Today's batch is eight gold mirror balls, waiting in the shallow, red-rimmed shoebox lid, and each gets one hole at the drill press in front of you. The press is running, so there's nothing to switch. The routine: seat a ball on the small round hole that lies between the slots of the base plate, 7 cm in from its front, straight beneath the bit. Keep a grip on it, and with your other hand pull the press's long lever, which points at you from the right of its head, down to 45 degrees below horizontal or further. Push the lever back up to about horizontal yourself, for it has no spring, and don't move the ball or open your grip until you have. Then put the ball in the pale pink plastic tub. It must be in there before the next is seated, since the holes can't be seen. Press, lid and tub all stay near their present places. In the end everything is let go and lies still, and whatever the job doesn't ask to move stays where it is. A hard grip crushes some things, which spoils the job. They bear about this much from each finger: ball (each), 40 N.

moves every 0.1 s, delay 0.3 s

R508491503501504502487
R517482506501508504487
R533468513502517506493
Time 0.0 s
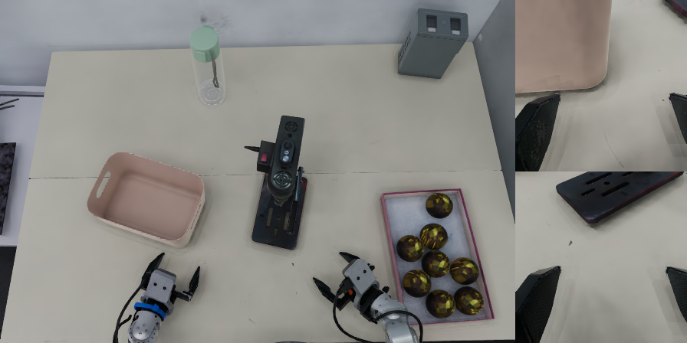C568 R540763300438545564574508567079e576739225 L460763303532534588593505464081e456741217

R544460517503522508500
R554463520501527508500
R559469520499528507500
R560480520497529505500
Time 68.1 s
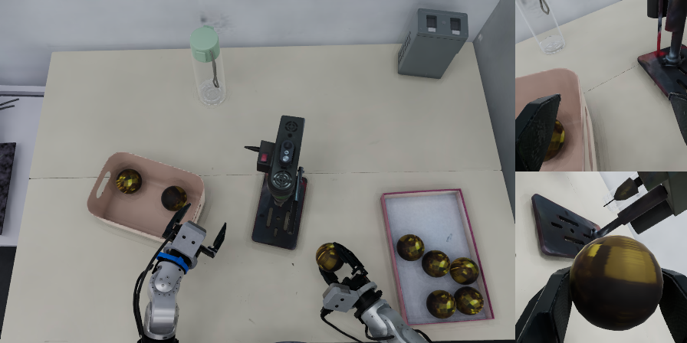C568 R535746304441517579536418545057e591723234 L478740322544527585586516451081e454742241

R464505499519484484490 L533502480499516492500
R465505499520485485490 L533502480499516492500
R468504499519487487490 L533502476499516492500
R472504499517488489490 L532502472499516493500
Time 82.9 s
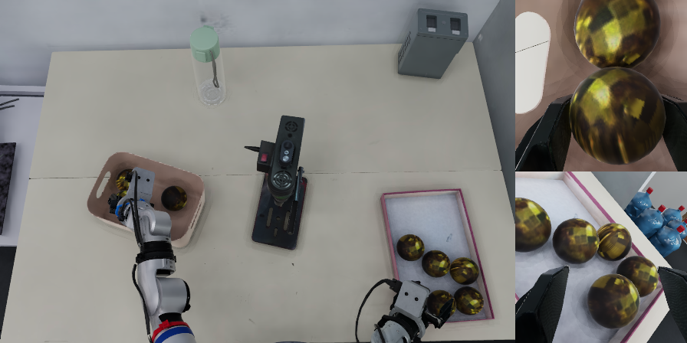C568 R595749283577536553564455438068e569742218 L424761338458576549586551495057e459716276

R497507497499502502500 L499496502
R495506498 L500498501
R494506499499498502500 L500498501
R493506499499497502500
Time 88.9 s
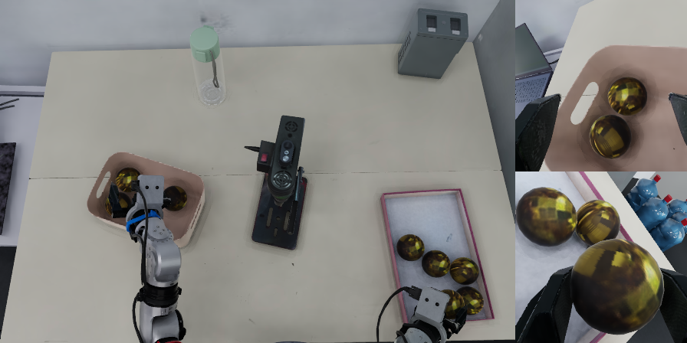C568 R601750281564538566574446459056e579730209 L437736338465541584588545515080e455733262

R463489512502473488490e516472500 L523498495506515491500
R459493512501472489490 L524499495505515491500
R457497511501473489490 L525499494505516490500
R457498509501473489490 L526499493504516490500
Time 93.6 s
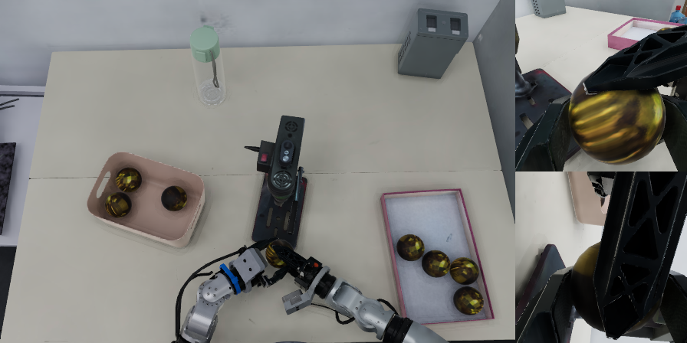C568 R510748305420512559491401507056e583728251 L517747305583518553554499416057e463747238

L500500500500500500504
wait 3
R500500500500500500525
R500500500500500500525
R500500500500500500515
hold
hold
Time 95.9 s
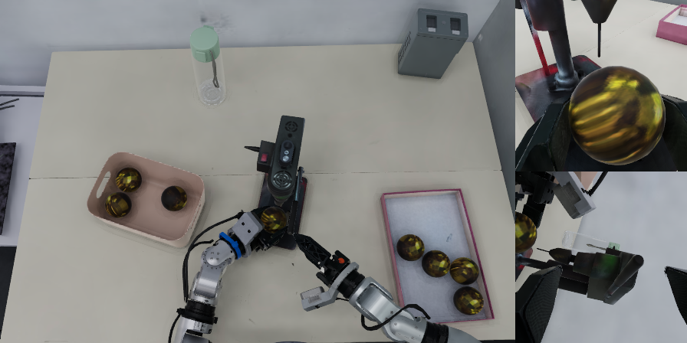C568 R519716306430515569475403495080e591713250 L516758328576523560563496422057e469744254

R497508514499503497500 L501503503502500503500
R501505508500503498500 L500504502501500503500
R504504505 L500503501501500503500
R503502504 L500503501
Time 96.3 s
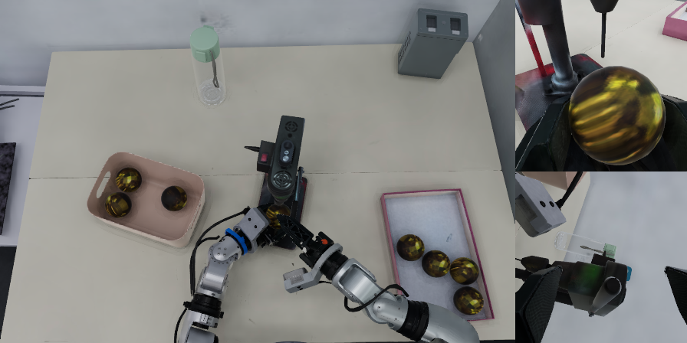C568 R512716313430517570475403498080e586715259 L517760330576524561563496423057e471744256

R503502503 L500503501
R503502503 L500503501
R502502503 L500503501
R502502502 L500503500
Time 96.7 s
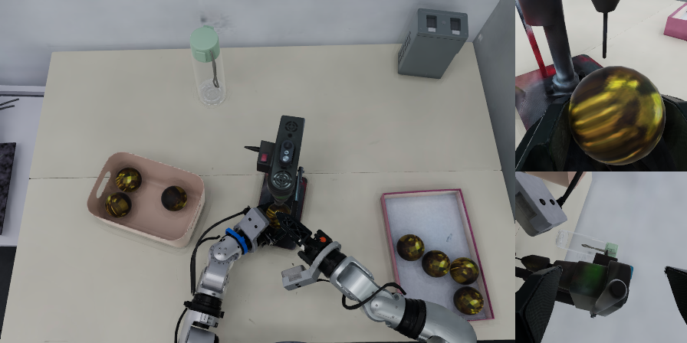C568 R513716313431517570474403498080e586716259 L517760330576523561564497423057e471744257

L500503500
L500502500
L500502500
R500500500500500500460 L499502500
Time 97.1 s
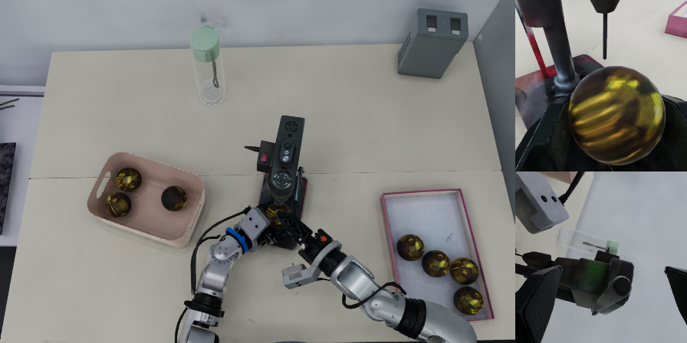C568 R513717314432518571473404498080e586716259 L517760331575524561563499423057e471744257

R500500500500500500460 L499502500
R500500500500500500460 L499502500
R500500500500500500468
R500500500500500500481
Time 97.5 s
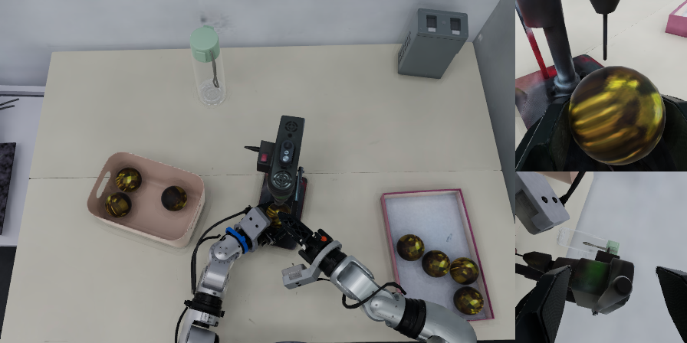C568 R513717314432518571473404498047e586716259 L517760331575524561563499423057e471744257

R500500500500500500494
hold
hold
hold
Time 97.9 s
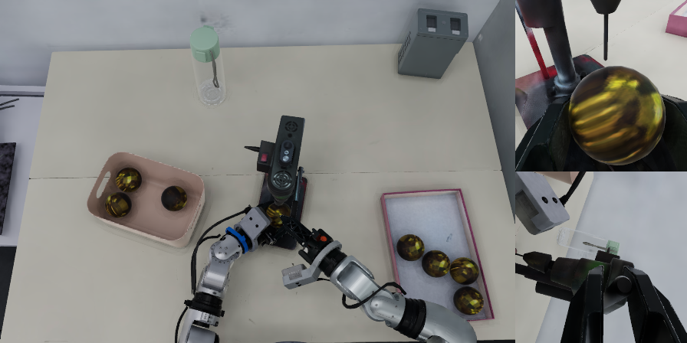C568 R513717314432518571473404498016e586716259 L517760331575524561563499423057e471744257

R500506500504499499500
R500511500508499497500
R500521501513498495500
R499526502517498493500
R499530504520498492500
R499530506521498492500
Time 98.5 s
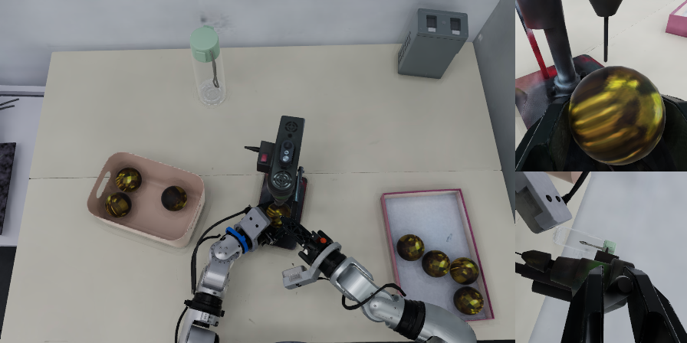C568 R513720314431513572471405490016e585718258 L517760331575524561563499423057e471744257

R500530508521498492500
R500530510521498491500
R501528512521498491500
R502527514520499491500
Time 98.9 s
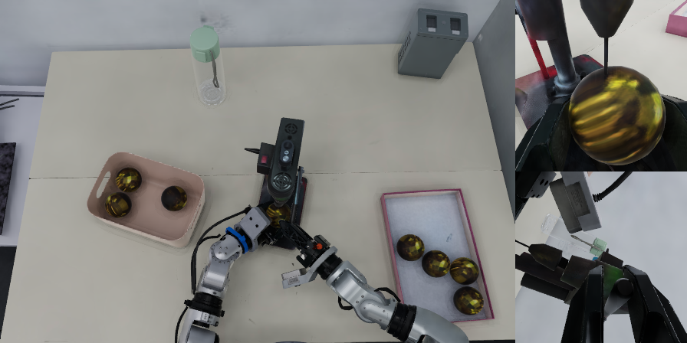C568 R513730317431502572463413466016e583722257 L517760331575524561563499423057e471744257

R502523514518500492500
R502520514516500493500
R502513509511500495500
R502508506506500496500
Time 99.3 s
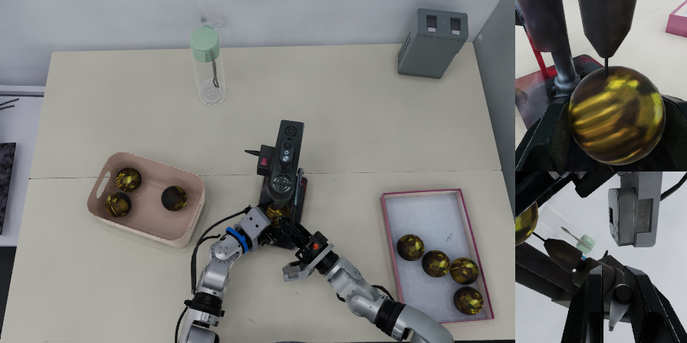C568 R514738321429491570456428446016e579727258 L517760331575524561563499423057e471744257

R501499499498500500500
R500495495492501502500
R499486489486500505500
R496479484482500508500
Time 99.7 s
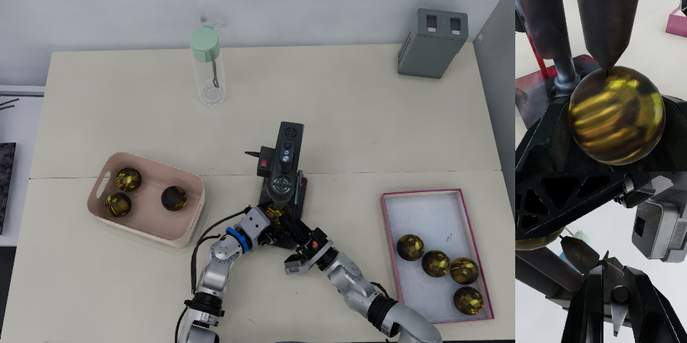C568 R514741323428488569453436439016e577729259 L517760331575524561563499423057e471744257

R494472483480499510500
R493468483479499511500
R494465485479499511500
R494463486479500511500
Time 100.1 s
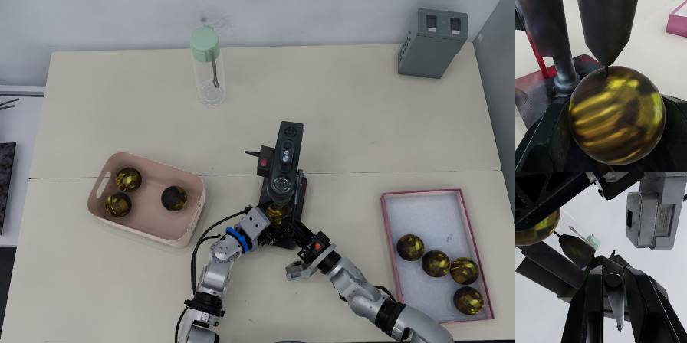C568 R515736319431500572456421458016e582725257 L517760331575524561563499423057e471744257

R495463490479501510500
R495462492480501510500
R496465494483501509500
R498469496485501508500
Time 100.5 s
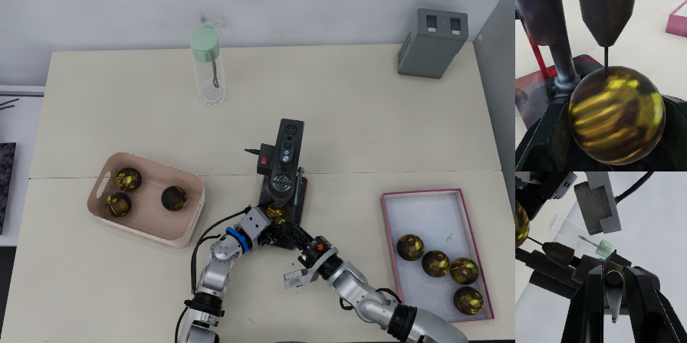C568 R514728315432511573463409479016e585721257 L517760331575524561563499423057e471744257

R498477498490500506500
R499483499494500504500
R499489499498500503500
R499491499
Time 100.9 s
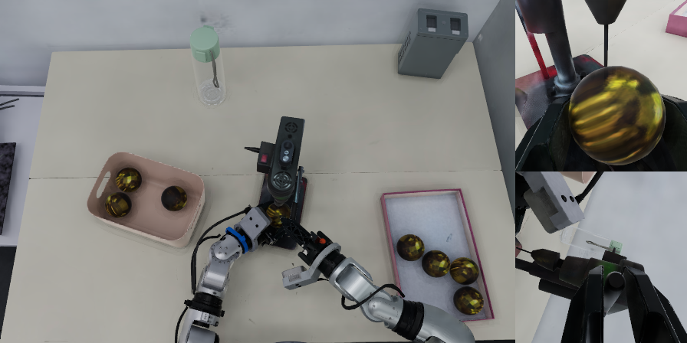C568 R514719314433519571471404498016e585717258 L517760331575524561563499423057e471744257

R499493499
R499494499
R499494499
R499495500
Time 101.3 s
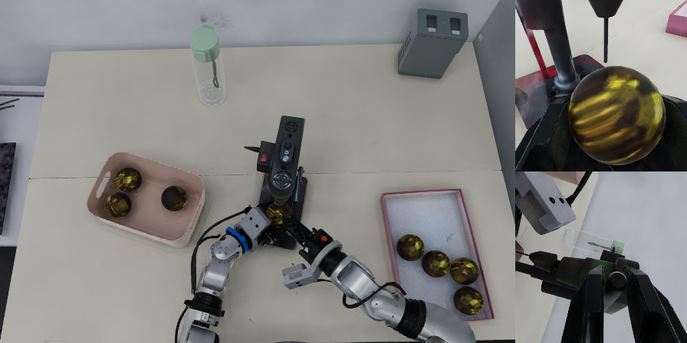C568 R514718314433520571472404501016e585717259 L517760331575524561563499423057e471744257

R499496500
R499497500
R499498500
hold
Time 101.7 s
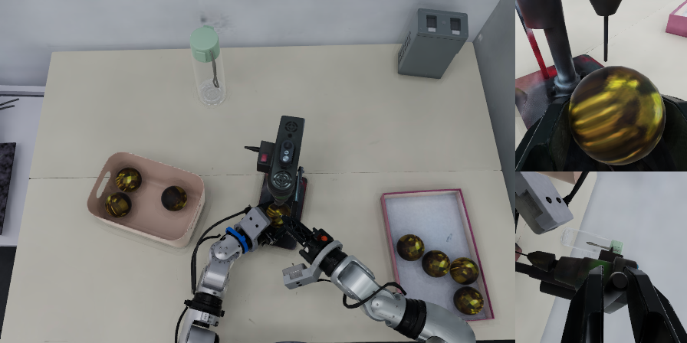C568 R514717314432519571473404501016e585717259 L517760331575524561563499423057e471744257

hold
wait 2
R509498491500500500540 L494496494
R518496482500500500540 L487491488
R536504478494503502538 L476481481501496500500
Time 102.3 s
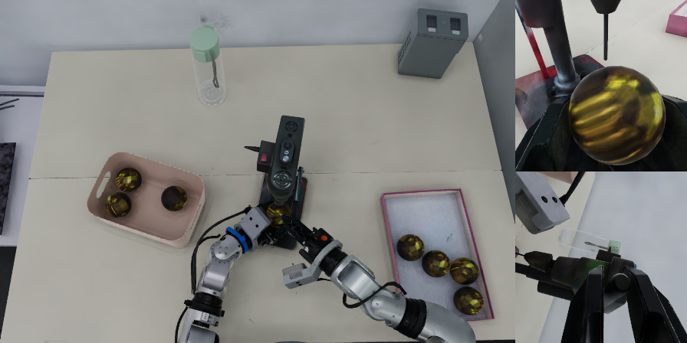C568 R514716314432518571474403499023e587715256 L517760331575524561563499423057e470744256

R547509478490505506519 L467471478502492499500
R555518487485509511508 L463453481505484498500
R556521496483511515500 L463437488508477499500
R560523504482514518500 L464437493510474500500
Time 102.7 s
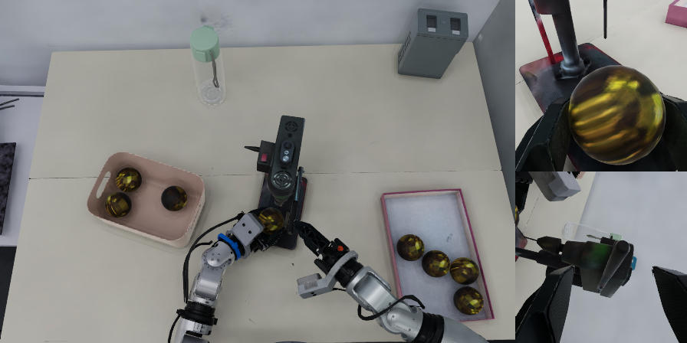C568 R526718308436521574476403506067e592710247 L508760324571530564567499426057e467745251

R564525508481516518500e502488473 L462448495508472502500
R562524507483517519500e501500478 L463461499507472503500
R562524506484519518500 L463470502506471505500
R558525501485521516500 L462477505506470507500
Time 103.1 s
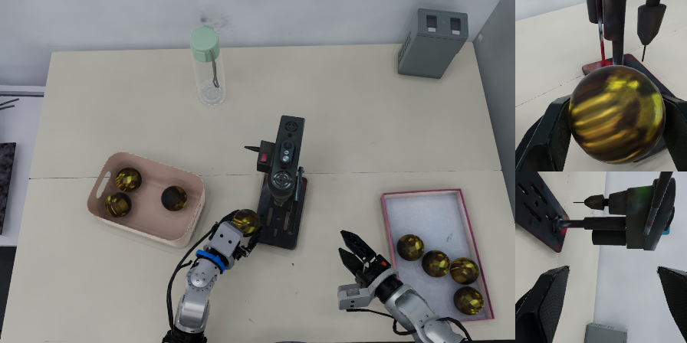C568 R547729305444526578497405530068e597701232 L495743322547527584587505450057e465747245

R555524498485523516500 L462481506505470507500
R549521495487525515500 L464484507504471508500
R545519493488526515500 L465484507504471508500
R541518490490528513500 L463487507502471508500
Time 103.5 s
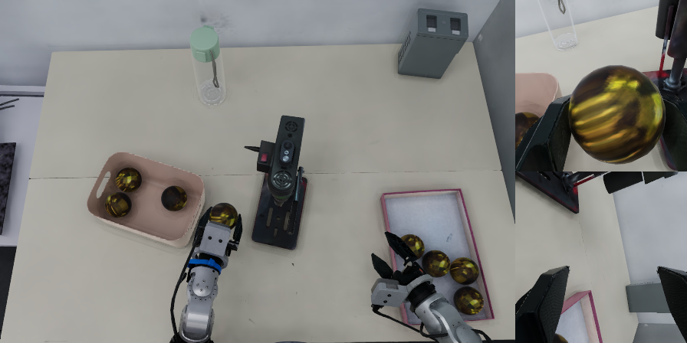C568 R567736305458529586526413542068e596702225 L482736324512526596598513484057e470747247

R537516488491528513500 L462490507499471508500
R532514486492529512500 L459492508497471508500
R530513484493529512500 L457494508495472507500
R527513482494529511500e495509482 L454498509492472505500
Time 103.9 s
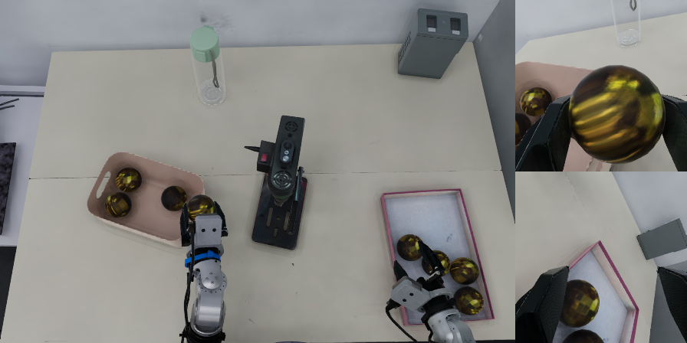C568 R581741302482532593553424536068e595703219 L469733328475524594595523520057e475746254

R526514481494529511500e494512483 L450500508490472504500
R525515480494529511500 L449504509487473502500
R524515480494528511500 L448505508486474501500
R523515479496528511500 L453513506483476499500
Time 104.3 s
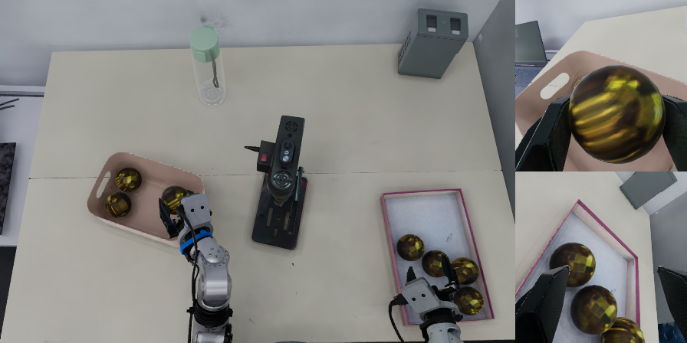C568 R591743297511533594573434515068e594705214 L454732332444530577582533547057e479740264

R523515479497528511500 L459521504482478497500
R523516478497528511500 L472534501481484493500
R522516478497528512500 L482542498481489491500
R522516478498528511500 L490541497486494491500
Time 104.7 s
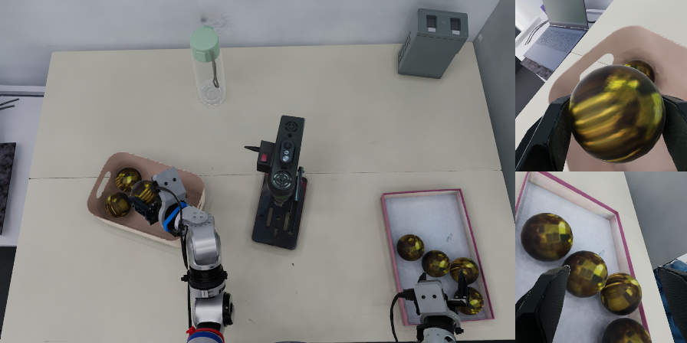C568 R599745292538536585582444487068e591711211 L437738334425545548566545560057e478729274

R521515478499528511500 L494536500492497491500
R519515479499524509500 L497526503498498492500
R518514480499521508500 L498517506501499493500
R512512485498514505500 L500506508503500496500
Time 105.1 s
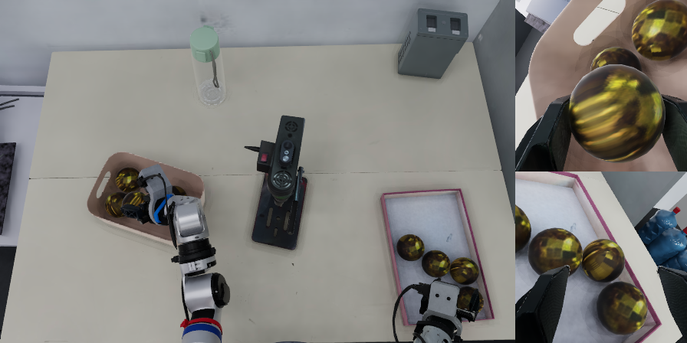C568 R606747287560540569579457456068e589718211 L432754331425561526564554555057e476722279

R507510489498509503500 L501497508504500499500
R503508492497504502500 L501492509505500500500
R501508494497501502500 L500489509506500500500
R500507495497500501500 L500490509505500500500
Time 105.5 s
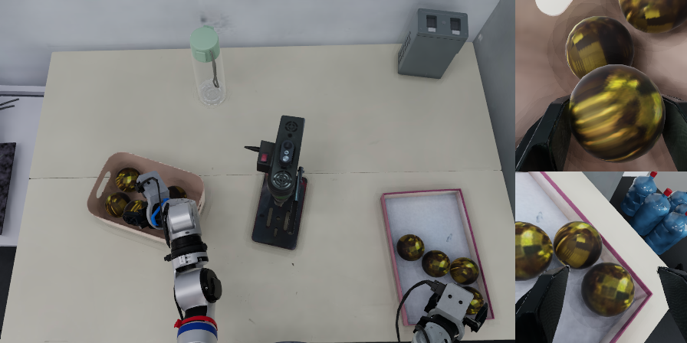C568 R611749283571542557571463440068e587723212 L432761330429566523566553553057e473719279

R499507495497500501500 L500489509506500500500
R499507495497500501500 L500492507504500500500
R499507495497499501500 L499494504
R499507496497499501500 L500498502
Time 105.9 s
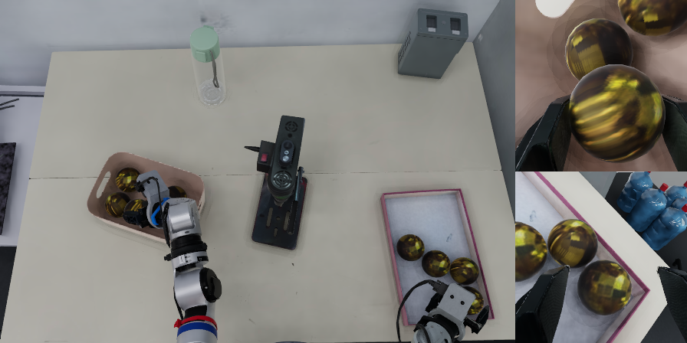C568 R612749282571542556570463439068e587723212 L432760331429566524566551555057e473719280

R499505498
R499502499
hold
hold
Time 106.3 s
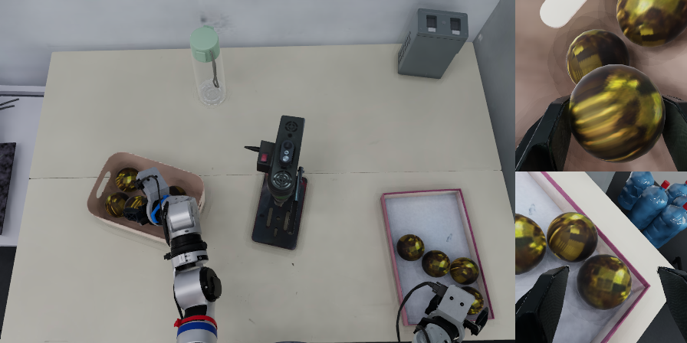C568 R611751281571544555571462440068e587723211 L432759332429566526566550556057e473718280

hold
R503506501497500503500 L500499500500500500514
R506513503494500506500 L500499500500500500512
R511521505492500509500 L500499500500500500507
R514524506492501510500
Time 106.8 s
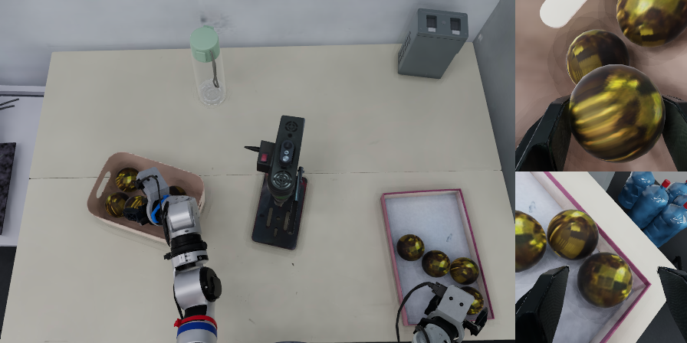C568 R611752281570546555571462441068e587723212 L432759332429566526566550556060e473718280

R515523505493501508500 L502488502502501503500
R513520504495501506500 L503477503504501506500
R510517503496500504500 L505460504509503510500
R509514503497500503500 L506449504513504514500
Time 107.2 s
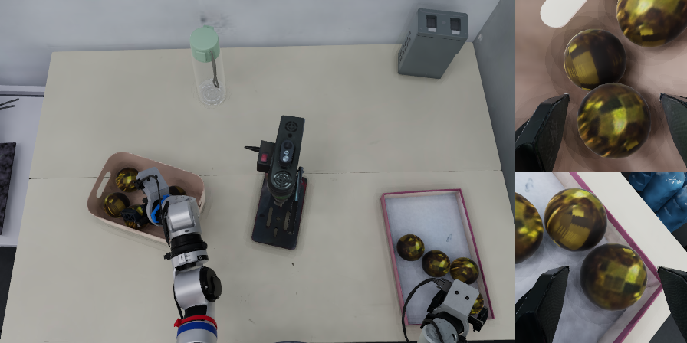C568 R615759283564558550575466444068e588723215 L432758333429565526566550556067e474719279

R507507502 L505447503516505514500
R505501502 L503452503517505512500
R502498503 L502467501513504509500
R502497503 L502479501508503506500
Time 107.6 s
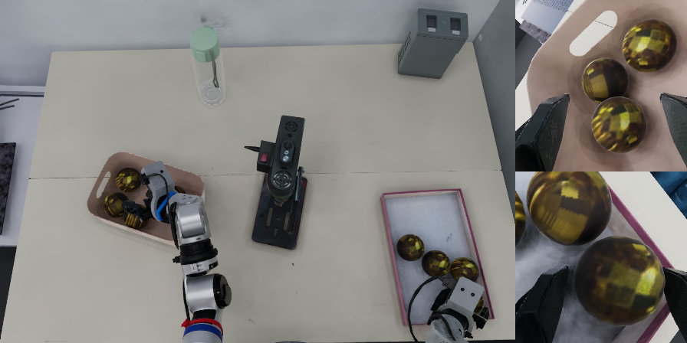C568 R617765283561564547577467445068e589723217 L435743335424552539564547560067e478724278

R502497503 L501491499503501503500
R502497502 L499498498
R502497502 L498501497
R501498502 L498502497
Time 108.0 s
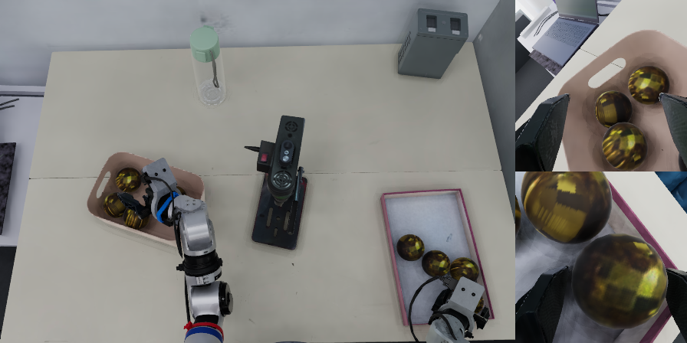C568 R618766283561564547577467445068e589723218 L436734336424542549564543564067e478727276

R501498501 L498502497
L498502497
L498502498
L499501499
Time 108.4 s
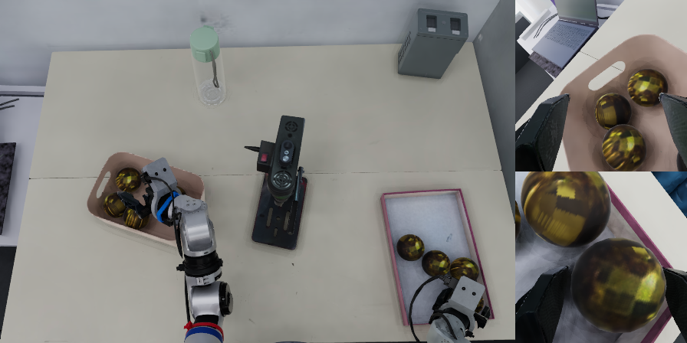C568 R618765284561563548577467445068e589723218 L436734336423541549564543564067e478727276

hold
hold
R500501500500500500480 L500501500500500500514
R500501500500500500480 L500501500500500500514
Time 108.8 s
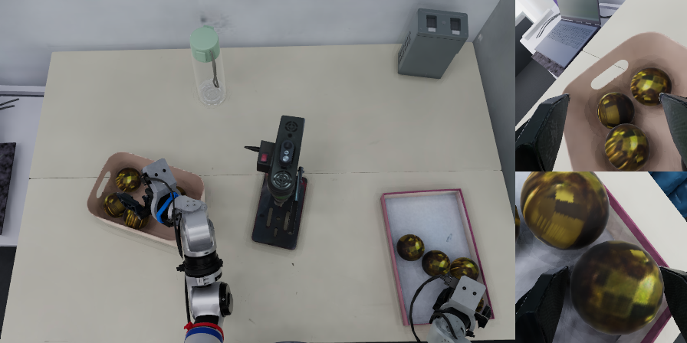C568 R618765284561563548577467445068e589723218 L435734336423541548563544564067e478727276

R500501499500500500489 L500501500500500500508
R500501499500500500492
R500501500500500500492
R499501500500500500492
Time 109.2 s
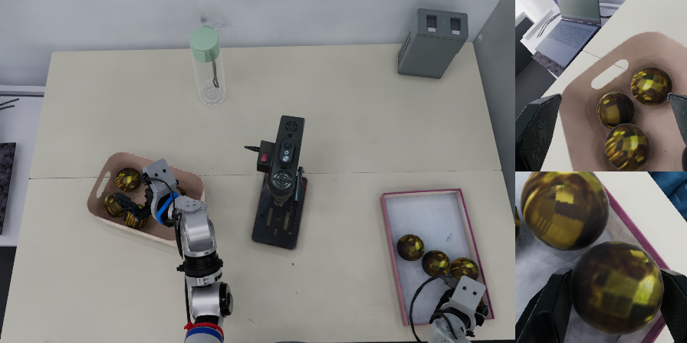C568 R618765284561563548577467445057e589723218 L435734336423541548563544564080e478727276

R498490499502497496490 L506500498502503500500
R497478499504494493490 L511500497503506501500
R488469503506486489490 L519497496506510501500
R481466509507480487490 L524494496508513501500
R472471512506475486490 L529494495510516499500
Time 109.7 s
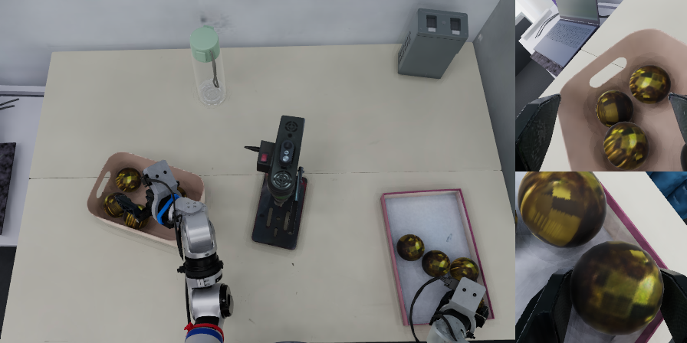C568 R618763282562561549577464447056e589721216 L437736335424541551565543562080e478730274

R468475513506473486490 L532493495511518498500
R463482512505472486490 L536494495511520497500
R460487511503471487490 L538496495510522496500
R457490510502471488490 L538498493510522496500
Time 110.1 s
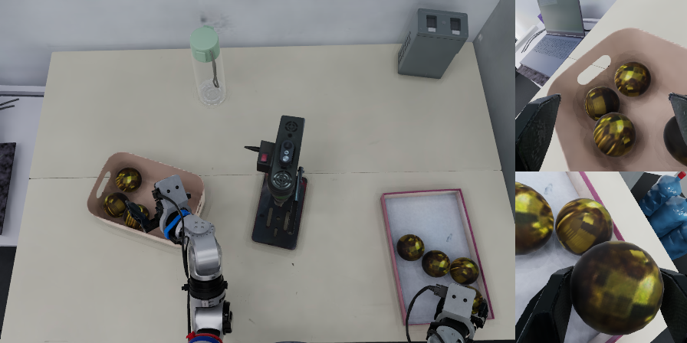C568 R611753285556547568582454466056e590715211 L444735331433535565574539556080e478737267

R456493509502471488490 L537499492509523495500
R455496508502472488490 L535498492508523495500
R454498507502472488490 L535498492507523495500
R453500505502472489490 L533500490506522494500
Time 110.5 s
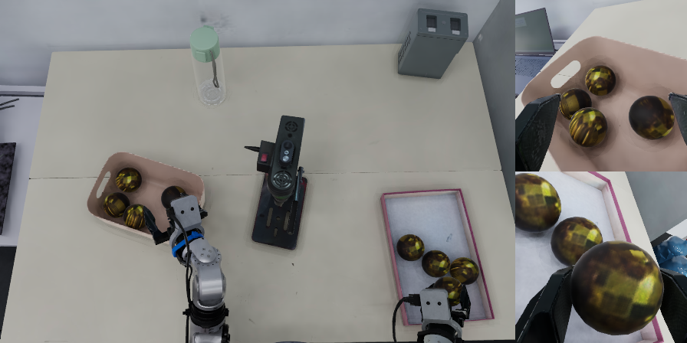C568 R598749289536538585580441493056e591710209 L455736328451530582586530540080e476744258

R452500505503472489490 L532501489506523494500
R452499505504472489490 L531501488505523494500
R453500504504472489490 L531501487504523494500
R454502503505472489490 L530502486503523494500
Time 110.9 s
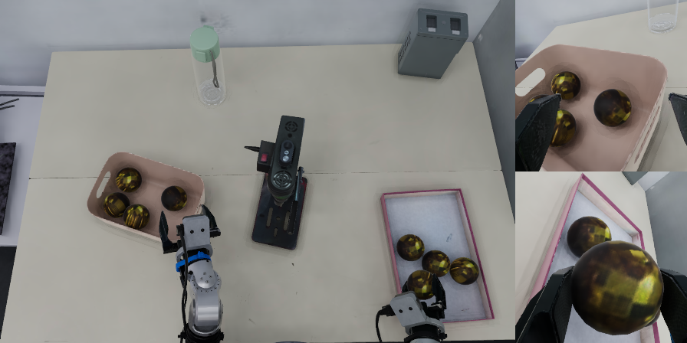C568 R583749292511533594568429517056e593708213 L465736323476526593595523518080e473747248

R454503503505473489490 L528503485503523494500
R452504502506473489490 L526503485502522494500
R451504502506474489490 L525502485502522494500
R450505501508474488490 L524502484502522494500
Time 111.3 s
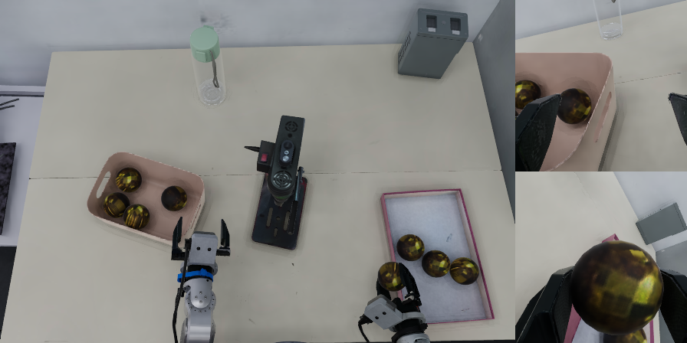C568 R564747296478525594545417533056e594710219 L476739318507524597598517489080e468749238

R448506501508474489490 L524503483501521494500
R445506502509475489490 L523504483500521494500
R442506502510475489490 L523505483499521494500
R439507502512476489490 L522506483499521494500
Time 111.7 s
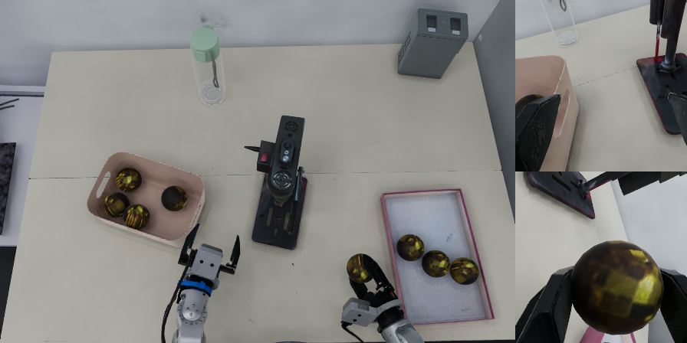C568 R549746299455520587524409533056e594715226 L484740312530522593593513467080e464748231

R437507502513476489490 L522506483499521493500
R440507502513478491490 L522505482498521494500
R444507502513480491490 L521505482498520494500
R460506501509485494490 L522506482497520494500
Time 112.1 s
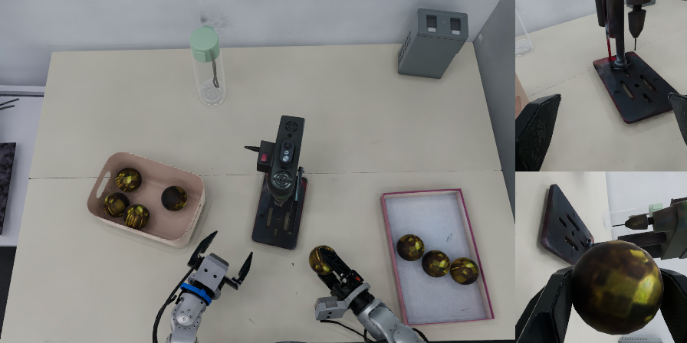C568 R527746303433514573503402522056e590724237 L492742307554521582582508443080e461746227

R472505499506490496490 L523507482497521494500
R486503498502495498490 L528507490497519494500
R492499498501497500490 L534507498497516494500
R496497499 L534508507497509496500
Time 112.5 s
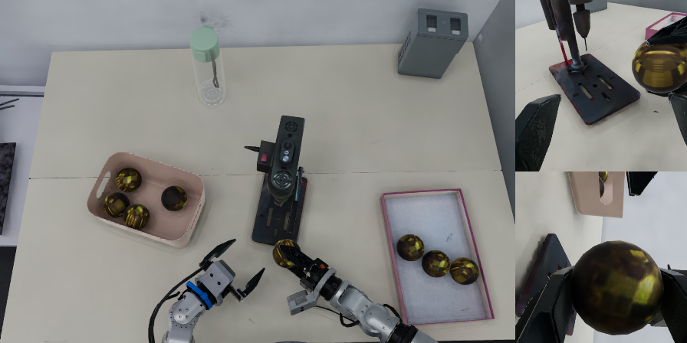C568 R512748305422513561491401509056e584730247 L500744301574520565565504424080e459746228

R496496500 L529509512497503498500
R496496500 L520509514
R496496500 L515509512
R497497499 L507507507
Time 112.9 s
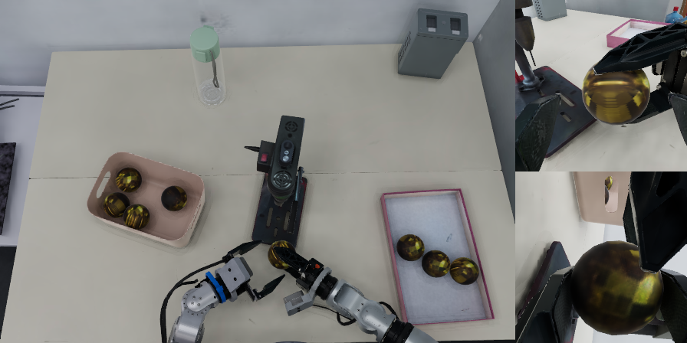C568 R511749305421513560490401508056e583731248 L513745302584517552553501415080e461746234

R498497500 L501504503
R498498500 L497502501
R498499500 L497500501
R499499500 L497500501
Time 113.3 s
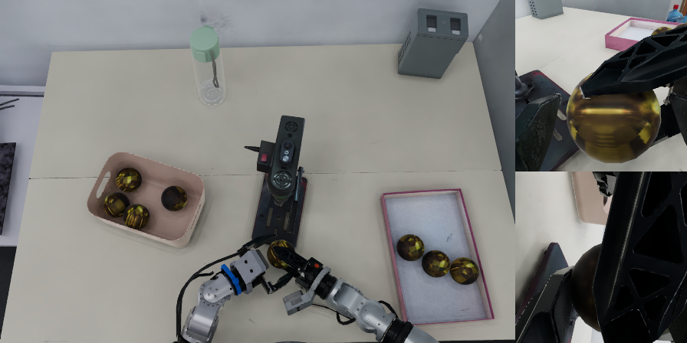C568 R511748305420513559490401508056e582731248 L518748304583518552553500415080e464747238

R500500500 L497500501
L497500500
L497500500
hold
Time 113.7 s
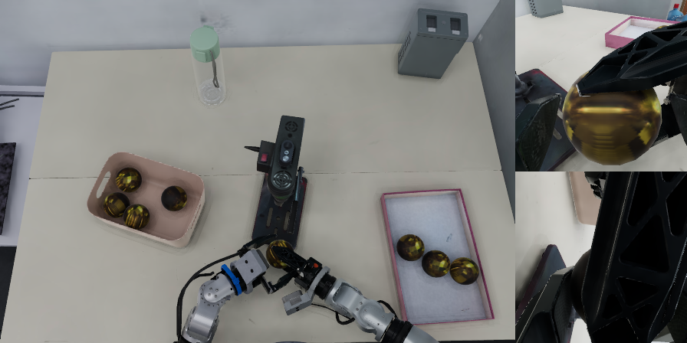C568 R510748305420512559491401508056e582731248 L517748305583519552553500415081e464747238

hold
hold
hold
hold
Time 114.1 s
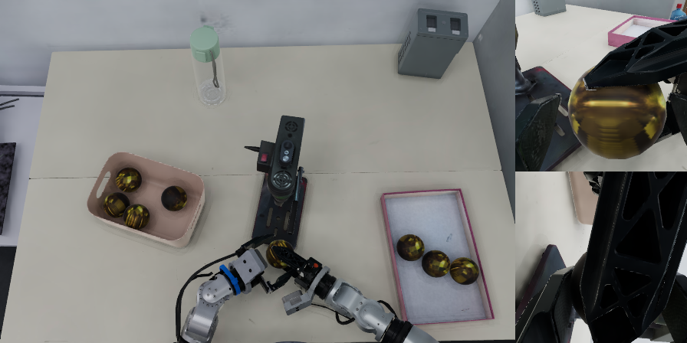C568 R510748305420512559491401507056e582731248 L517748305583519553554499416081e464747237

hold
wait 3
R500500500500500500505 L500500500500500500469
L500500500500500500469
L500500500500500500482
